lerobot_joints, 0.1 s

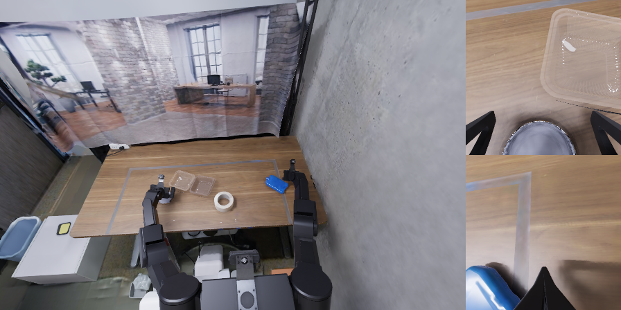R joints -56 18 0 -26 -20 18 46, 700 -358 33, 65 16 -75, 0 -98 -21, 0. L joints 43 -29 -4 48 26 -29 -50, 633 418 49, 68 -14 -72, -20 -98 0, 99. Camera -73 42 1156, 65 -4 -75, -7 -100 -1
{"right_j1.pos": -56.1, "right_j2.pos": 18.2, "right_j3.pos": -0.5, "right_j4.pos": -25.8, "right_j5.pos": -20.4, "right_j6.pos": 17.5, "right_j7.pos": 46.4, "right_grip.pos": 0, "left_j1.pos": 42.5, "left_j2.pos": -29.4, "left_j3.pos": -3.8, "left_j4.pos": 47.5, "left_j5.pos": 25.5, "left_j6.pos": -28.6, "left_j7.pos": -49.5, "left_grip.pos": 99}

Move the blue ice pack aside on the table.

{"right_j1.pos": -54.5, "right_j2.pos": 17.7, "right_j3.pos": -0.3, "right_j4.pos": -26.1, "right_j5.pos": -20.4, "right_j6.pos": 17.4, "right_j7.pos": 44.5, "right_grip.pos": 0, "left_j1.pos": 42.5, "left_j2.pos": -29.4, "left_j3.pos": -3.8, "left_j4.pos": 47.5, "left_j5.pos": 25.5, "left_j6.pos": -28.6, "left_j7.pos": -49.5, "left_grip.pos": 99}
